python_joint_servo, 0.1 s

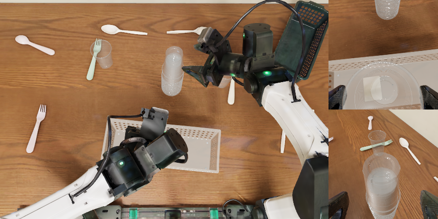R joints 13 93 67 -12 -45 -29, 404 -46 231, 40 81 -44, 89 -45 -1, 71. L joints -60 66 52 -47 -27 -39, 207 56 183, 61 -12 -78, -22 -98 -2, 72. Camera 25 35 904, 33 -1 -94, 0 -100 1
right.servo_j([0.219, 1.626, 1.171, -0.202, -0.793, -0.500])
right.gripper.move(0.071)
left.servo_j([-1.047, 1.157, 0.913, -0.821, -0.468, -0.678])
left.gripper.move(0.072)

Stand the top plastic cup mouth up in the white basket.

left.servo_j([-1.034, 1.178, 0.768, -0.696, -0.464, -0.675])
left.gripper.move(0.071)
